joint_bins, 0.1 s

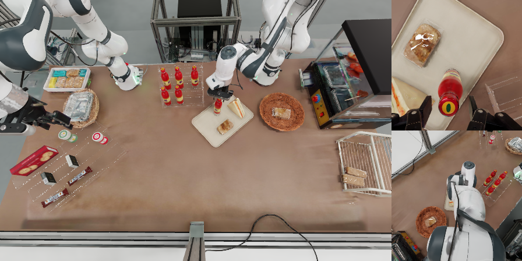R joints -31 -6 -23 -142 -4 138 -33, 283 -377 186, 2 -2 -100, -30 -95 1, 56. Camera 843 -492 1067, -37 -3 -93, 0 100 -3

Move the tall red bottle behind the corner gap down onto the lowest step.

128 128 128 128 128 128 127 162
